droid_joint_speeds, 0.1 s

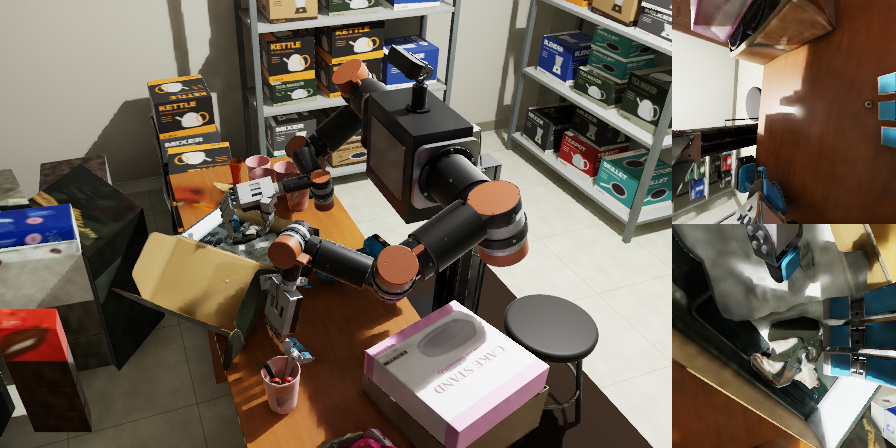R joints 145 -91 -9 86 -25 -97 -87, 477 -182 135, -5 -5 -100, -77 63 1, 44, tips -100 -62 138, -104 -119 139, -78 -136 136, -52 -153 133. L joints -161 -78 -32 60 -48 -93 131, 415 234 156, -91 -23 -35, 18 55 -82, 140, tips -104 38 147, -155 202 129, -123 216 130, -93 232 128. Camera 786 1472 1305, -28 -78 -56, -94 34 0

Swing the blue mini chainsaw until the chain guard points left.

[0.06, 0.10, 0.08, 0.21, 0.01, 0.02, -0.14, 0.65, 0.000, 0.000, 0.000, 0.000, 0.000, 0.000, 0.000, 0.000, 0.000, 0.000, 0.000, 0.000, 0.00, 0.00, 0.00, 0.00, 0.00, 0.00, 0.00, 0.02, 0.000, 0.000, 0.000, 0.000, 0.000, 0.000, 0.000, 0.000, 0.000, 0.000, 0.000, 0.000]
